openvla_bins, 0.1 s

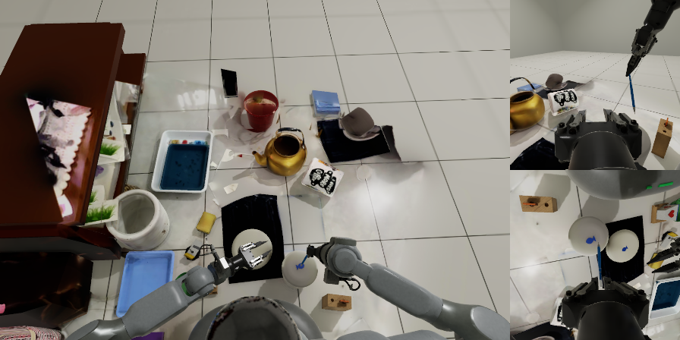R 204 295 1147, -15 16 98, -98 -14 -13, 10. L 49 294 1195, 80 -27 54, 53 74 -41, 35. Camera 1542, 0 -48 -88

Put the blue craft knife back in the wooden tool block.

135 133 126 126 130 128 0 128 128 128 128 128 128 95
